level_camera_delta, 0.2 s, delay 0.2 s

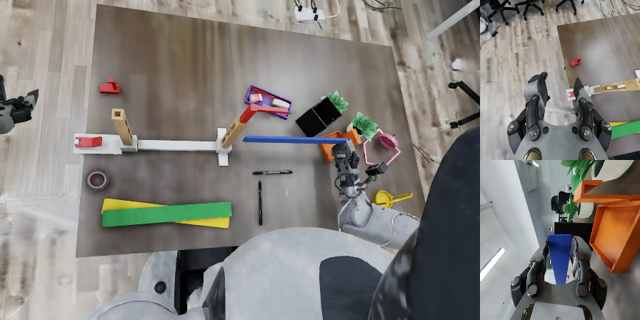R 572 776 290, -6 -3 100, 2 100 3, 44. L -300 605 275, 10 56 82, 99 0 -12, 47. Camera 875, 25 94 25, 97 -26 0

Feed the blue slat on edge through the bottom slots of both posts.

R485515500499500502456 L500500500500500500501
